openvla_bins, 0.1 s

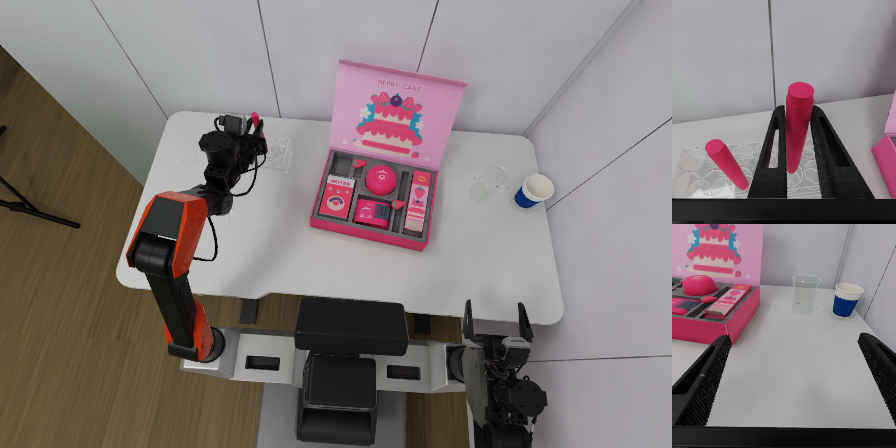R 341 179 754, 7 -94 35, 100 4 -8, 100. L -199 -250 871, 24 -84 48, 97 23 -8, 18. Camera 907, 2 -39 -92

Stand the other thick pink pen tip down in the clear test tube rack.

128 128 128 128 128 128 254 128 131 134 128 128 128 14
